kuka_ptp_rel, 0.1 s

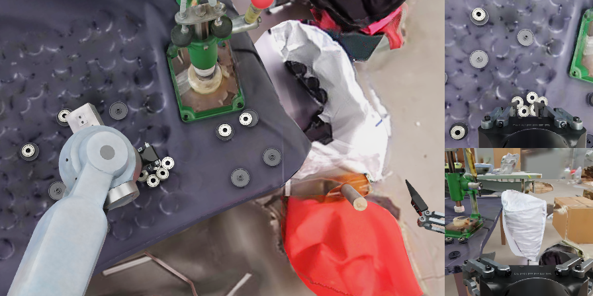R joints -99 80 34 128 9 -14 -5, 412 -210 110, 95 14 -29, 15 -99 0, 103. L joints -20 -43 65 -79 -152 40 -54, 567 230 40, 14 -15 -98, 17 -97 17, 28. Camera 291 183 1215, 22 -7 -97, -31 -95 0

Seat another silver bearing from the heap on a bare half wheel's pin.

L: PTP_REL {A1 -5.48, A2 -0.84, A3 9.05, A4 1.32, A5 -1.94, A6 0.72, A7 6.58}
